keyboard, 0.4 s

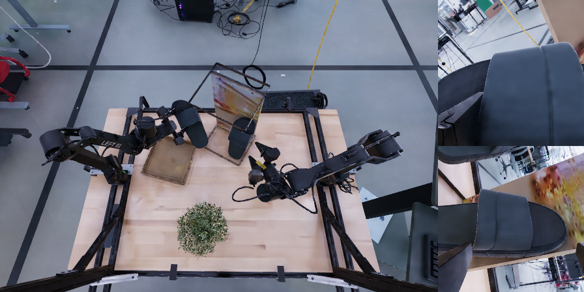R 128 738 309, -45 17 88, 20 -94 28, 79. L -161 785 486, 72 23 66, 47 53 -71, 62. Camera 931, -1 91 41, 100 1 0

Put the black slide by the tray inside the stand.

L> d19 r17 s8 i9 e13 j5 x40
